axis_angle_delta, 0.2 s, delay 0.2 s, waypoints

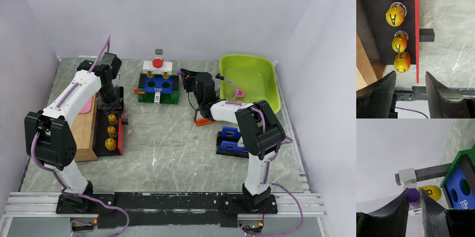R 505 -57 180, 96 20 -21, -22 0 -98, 16. L 301 216 155, 15 1 -99, 6 -100 0, 44. Camera -178 0 946, 51 -3 -86, -1 -100 4

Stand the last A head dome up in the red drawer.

right position: 0.2 2.0 0.0; rotation: 0.66 0.67 -0.34 0.4; gripper: 0.9
left position: 0.3 0.0 1.0; rotation: 0.15 -0.90 0.42 2.6; gripper: 4.4
